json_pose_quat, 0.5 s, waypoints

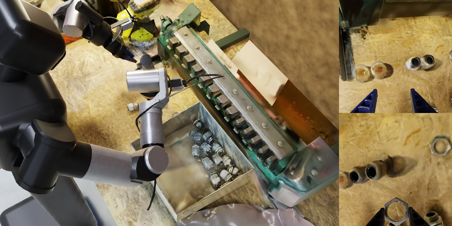R 417 1 96, 31 28 -91, -27 -89 -37, 27. L 418 171 157, 58 -32 -75, -19 -95 26, 38. Camera 41 -701 1281, 27 45 -85, 85 -53 0
{"right": {"position": [0.417, 0.001, 0.096], "rotation": [0.169, -0.963, 0.164, -0.134], "gripper": 0.027}, "left": {"position": [0.418, 0.171, 0.157], "rotation": [0.155, 0.934, -0.048, 0.318], "gripper": 0.038}}

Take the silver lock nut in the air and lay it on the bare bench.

{"right": {"position": [0.412, 0.015, 0.151], "rotation": [0.339, -0.877, 0.340, 0.007], "gripper": 0.013}, "left": {"position": [0.412, 0.138, 0.185], "rotation": [0.413, 0.862, 0.073, 0.284], "gripper": 0.037}}
